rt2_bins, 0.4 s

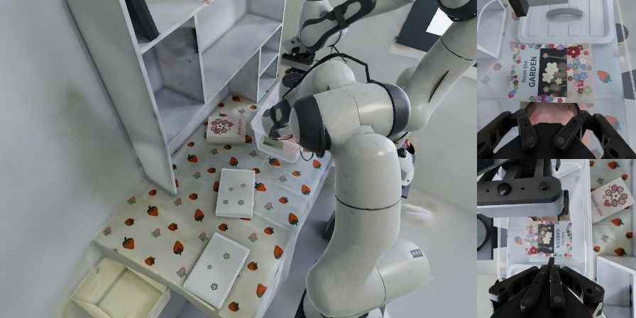R 388 -398 169, -2 19 -98, 100 -2 -2, 0. L 362 -269 68, 2 -30 -95, -100 3 -3, 84. Camera 153 578 989, 28 -53 -80, -89 -46 0

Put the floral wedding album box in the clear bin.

0 128 120 138 127 128 129 255 127 101 128 128 128 129 9
